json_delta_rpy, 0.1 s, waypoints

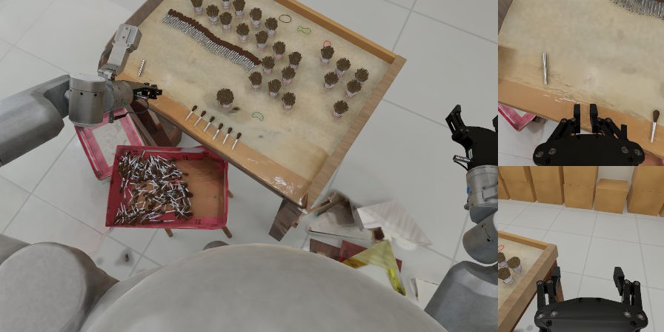R 568 -231 199, 95 15 -27, 16 -99 1, 69. L 425 460 44, 60 10 -79, 17 -99 1, 13. Camera 114 41 791, 29 13 -95, 42 -91 0

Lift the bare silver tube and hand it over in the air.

{"left": {"position": {"x": 7.3, "y": 37.3, "z": 5.8}, "rotation": {"roll": 0.4, "pitch": -1.3, "yaw": 3.6}}}
